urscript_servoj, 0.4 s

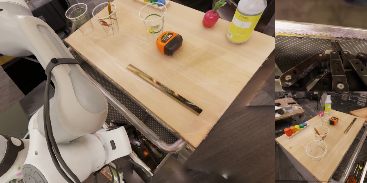R joints -127 -69 113 -161 137 97 -128, 343 -182 -89, 57 11 -82, -18 98 0, 2. Camera 320 -372 451, 20 46 -86, 71 -68 -20
servoj([-2.2086, -1.2035, 1.9796, -2.8114, 2.3889, 1.6994, -2.2344])
rq_move(249)

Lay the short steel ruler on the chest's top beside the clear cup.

servoj([-2.2050, -1.1916, 1.9763, -2.8229, 2.3852, 1.6891, -2.2478])
rq_move(255)
